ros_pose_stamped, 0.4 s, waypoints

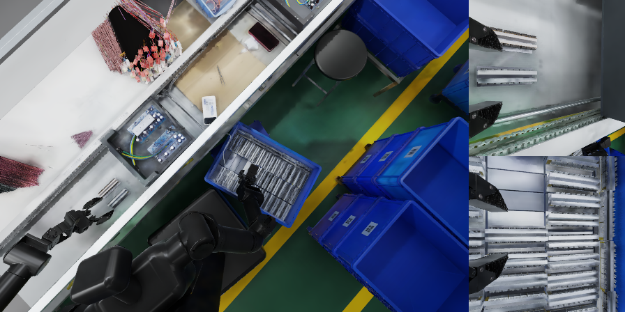R 27 -518 309, 13 -32 -94, -93 -36 0, 36. L 348 106 701, 5 -63 -77, -100 -10 1, 41. Camera 70 -437 1828, 7 -6 -100, -63 -77 0
right_pose: {position: {x: 0.0268, y: -0.5176, z: 0.3091}, orientation: {x: 0.813, y: -0.555, z: 0.145, w: 0.097}}
right_gripper: {position: 0.0365}
left_pose: {position: {x: 0.3483, y: 0.1061, z: 0.7007}, orientation: {x: 0.698, y: -0.632, z: 0.245, w: 0.229}}
left_gripper: {position: 0.0413}

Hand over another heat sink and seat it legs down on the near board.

right_pose: {position: {x: 0.0260, y: -0.5189, z: 0.2822}, orientation: {x: 0.814, y: -0.555, z: 0.144, w: 0.097}}
right_gripper: {position: 0.0368}
left_pose: {position: {x: 0.3482, y: 0.1063, z: 0.7006}, orientation: {x: 0.699, y: -0.632, z: 0.245, w: 0.229}}
left_gripper: {position: 0.0416}
